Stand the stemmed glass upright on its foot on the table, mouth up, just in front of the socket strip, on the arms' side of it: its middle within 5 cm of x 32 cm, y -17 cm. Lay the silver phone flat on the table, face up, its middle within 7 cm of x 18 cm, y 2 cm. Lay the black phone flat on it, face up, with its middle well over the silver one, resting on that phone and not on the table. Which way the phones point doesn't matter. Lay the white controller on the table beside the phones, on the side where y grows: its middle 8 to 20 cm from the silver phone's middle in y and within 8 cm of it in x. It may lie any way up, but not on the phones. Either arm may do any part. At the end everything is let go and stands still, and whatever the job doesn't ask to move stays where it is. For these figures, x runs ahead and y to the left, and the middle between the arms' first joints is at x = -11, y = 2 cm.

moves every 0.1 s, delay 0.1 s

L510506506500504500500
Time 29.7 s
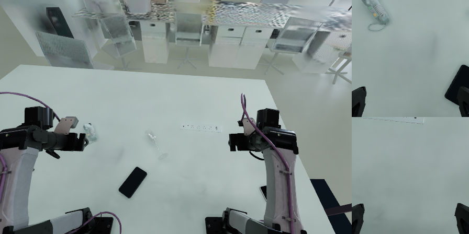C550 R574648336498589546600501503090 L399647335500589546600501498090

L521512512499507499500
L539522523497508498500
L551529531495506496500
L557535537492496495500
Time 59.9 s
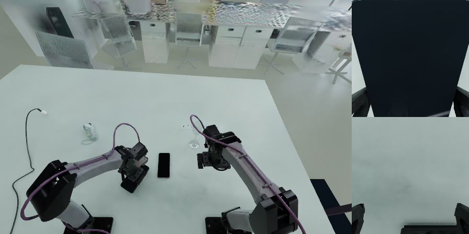C550 R546683323500600503600500501089 L455708321502600500589498454080

L552480525497472502490
L550493524496470503490
L550496524497469502490
L547502523498473501490
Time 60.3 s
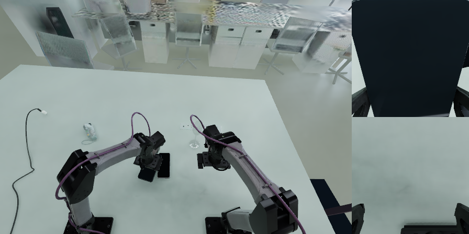C550 R546683323500600503600500501089 L476703334502600500598498479080

L542509521498477501490
L527519512498484501490
L516526506498490502490
L506523500499494501490
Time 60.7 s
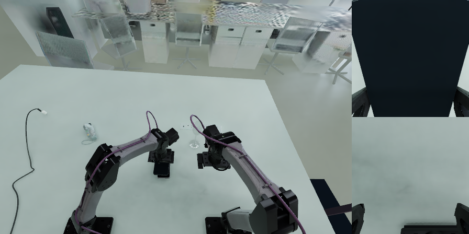C550 R546683323500600503600500501089 L487711339500600498600500497080

L506519502501497499490
L505513502
L504510502
L504509501
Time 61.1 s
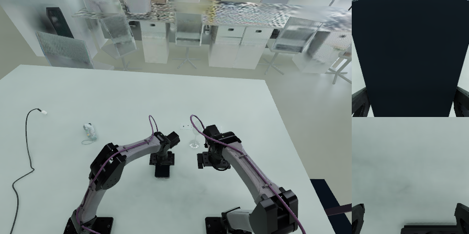C550 R546683323500600503600500501089 L487716340500600498600500500080

L503509501
L502506500
L502504500
L502501500
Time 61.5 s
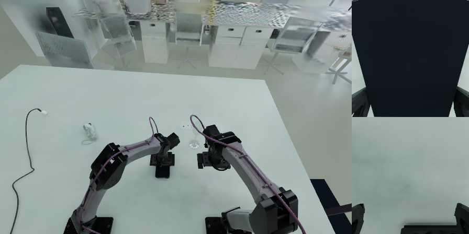C550 R546683323500600503600500501089 L488718340501600499600499500080

hold
hold
hold
hold
L501500499499500500514
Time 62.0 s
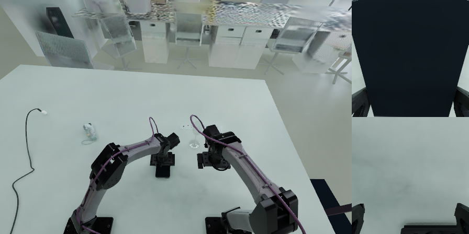C550 R546683323500600503600500501089 L488718340501600499600499500080

L501500499499500500510
L501500499499500500510
hold
hold
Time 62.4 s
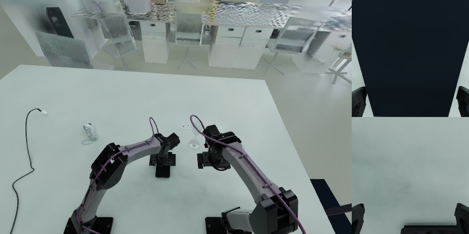C550 R546683323500600503600500501089 L488718340501600499600499500089

hold
L499485500
L499471500
L482456507501496500500
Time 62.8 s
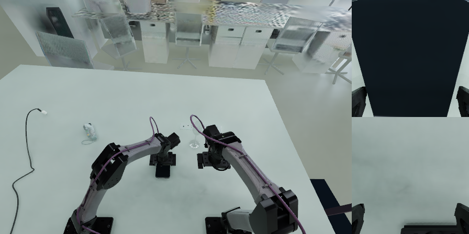C550 R546683323500600503600500501089 L488717340501600499600499500089

L465446513501493500500
L442448520502489500500
L427451530505486498500
L419463533507486498500
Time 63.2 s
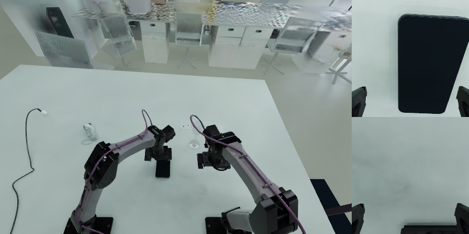C550 R546683323500600503600500501089 L479706345501600499600499509089

L418476530507488500500
L422484531508489501500
L425486533510490501500
L425484536512491501500
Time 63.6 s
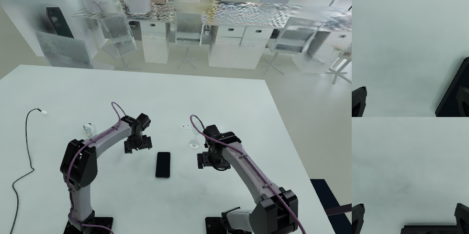C550 R546683323500600503600500501089 L453700354501600502596498528089

L425482537513491502500
L424481538513491503500
L423482538513491504500
L423481539513492505500
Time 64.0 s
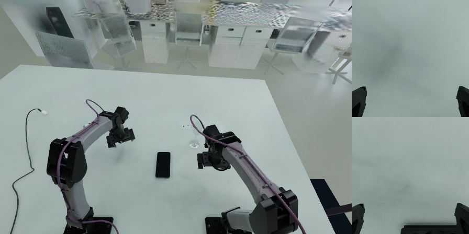C550 R546683323500600503600500501089 L428699364499600508590498543089

L423479542513493506500
L423482543512494507500
L422490541509494508500
L422497537506494508500
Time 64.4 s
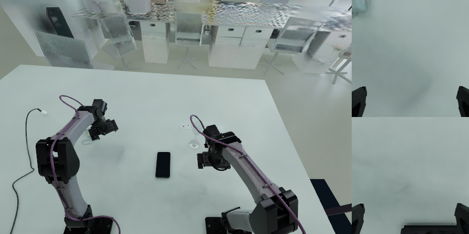C550 R546683323500600503600500501089 L402693376493598518584496554089

L422498536505493508500
L430502533503494507500
L437506528502494506500
L455514519500497504500
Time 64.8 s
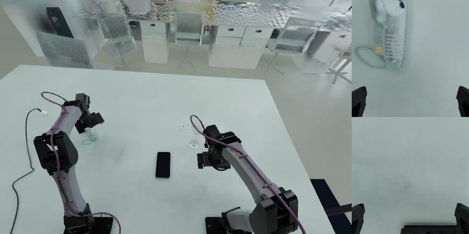C550 R546683323500600503600500501089 L376694390485596523577497564089

L468518511499498503500
L483512505
L490504503
L493496503502502503500
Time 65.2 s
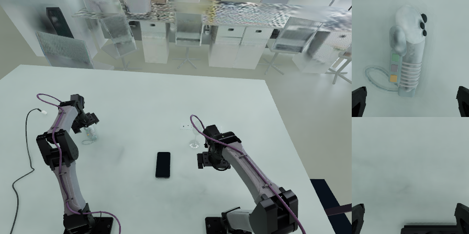C550 R546683323500600503600500501089 L369700391484597520574499567089

L493494503502502503500
L493494503502502503500
L493494503502501503500
L494494503502501502500
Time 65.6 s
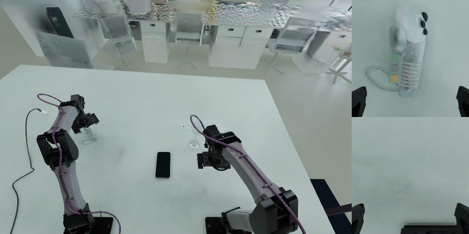C550 R546683323500600503600500501089 L369700391484597519575499566089

L495495504502501502500
L497495504
L498496503
L499497502
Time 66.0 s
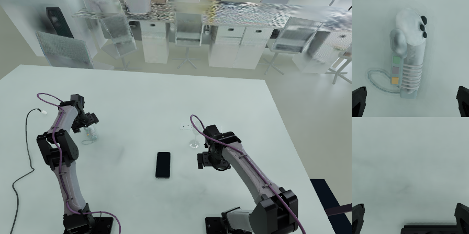C550 R546683323500600503600500501089 L368700391483596520576500565089

L500498501
L500498500
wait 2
L496507503
L493516507
L489529510500500500495
L487543512499500499495
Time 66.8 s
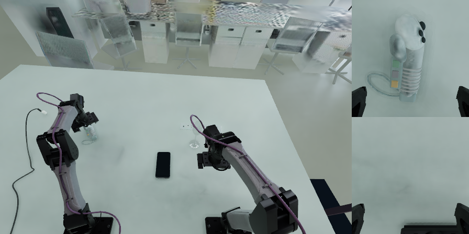C550 R546683323500600503600500501089 L367699393482596523576499565088

L489551510498500499492
L491550509498500499494
L495539508
L497532506
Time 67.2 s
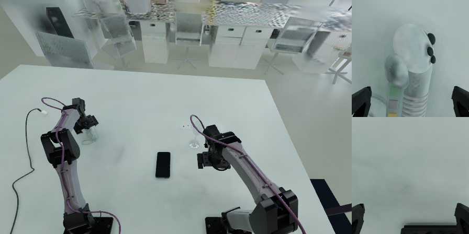C550 R546683323500600503600500501089 L363712397481596522576500565079

L498525502
L499520499
L500518497497500498500
L501518495497500498500
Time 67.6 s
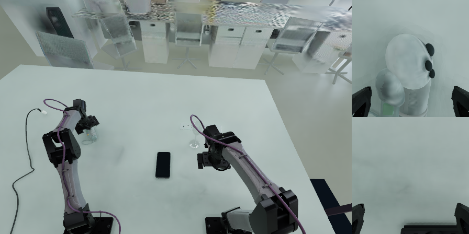C550 R546683323500600503600500501089 L363713398481595524576499565079

L501518495497501498500
L501518495497501498500
L501517495496500498500
L502514495497500498500
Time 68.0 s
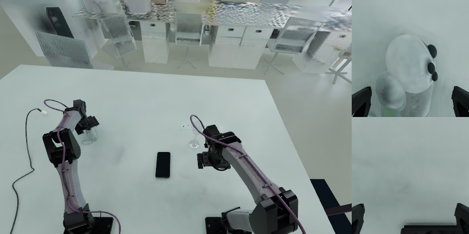C550 R546683323500600503600500501089 L362715398481595524576499565079

L503507497
L502499499
L501496501
L500496501
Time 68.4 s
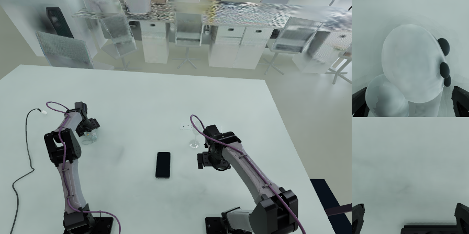C550 R546683323500600503600500501089 L363719397482596521576500565079

L501496501
L500496501
L500496501
L500496501
L500496501
L500496501
L500496501
L500496501
L500496501
L500496501
L500496500
L500496501
L500496501
L500496501501500500460
L499496501501500500460
L500496501501500500460
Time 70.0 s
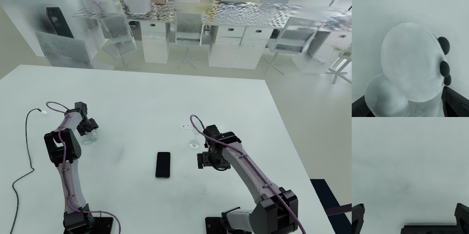C550 R546683323500600503600500501089 L363719397482596521576500565053

L500497501501500500460
L500497501501500500460
L500497501501500500460
L500497501
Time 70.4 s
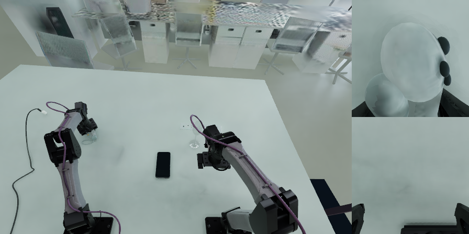C550 R546683323500600503600500501089 L363719397482596521576500565047

L500497501
L500497501
L499497501
L499498501
hold
